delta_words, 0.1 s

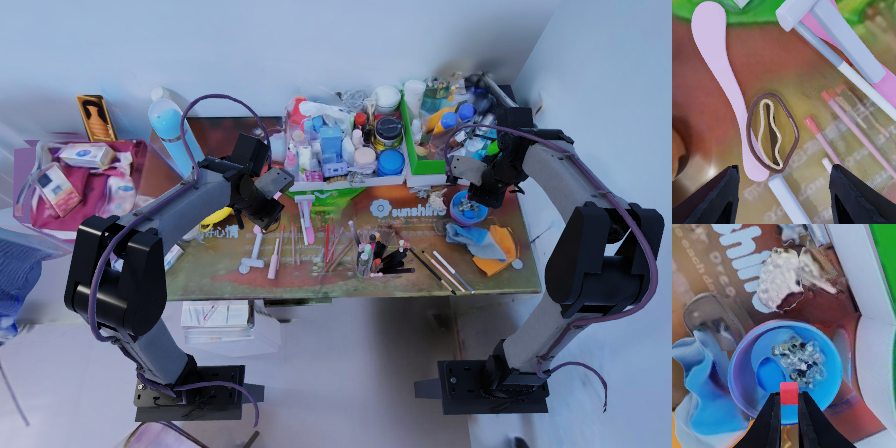R 314 752 417, -12 98 16, 39 -10 92, 8. L -157 775 383, 16 97 20, 79 0 -62, 46. Camera 854, 0 91 42, 100 0 0

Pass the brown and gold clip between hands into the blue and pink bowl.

R right 11 down 43 near 1 tipnear 2 cw 1 tipright 4 close 8 L left 8 down 13 away 3 ccw 4 tipleft 5 open 1
